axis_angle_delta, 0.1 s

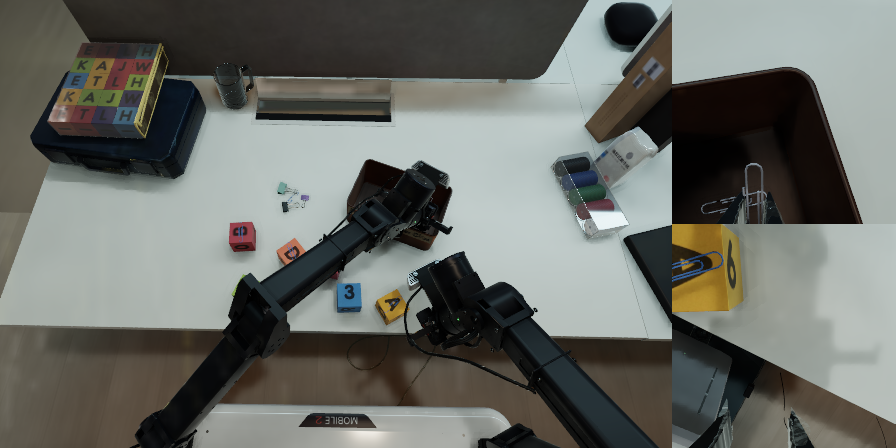R 231 -185 104, 16 9 -98, 47 -88 0, 27. L 480 -179 86, 51 -50 -70, -60 -79 13, 8. Camera 55 -1 895, 42 2 -91, 3 -100 0

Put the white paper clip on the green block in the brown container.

right gripper: 2.8
left position: 0.0 0.0 0.2; rotation: -0.69 -0.73 -0.02 0.5; gripper: 2.0
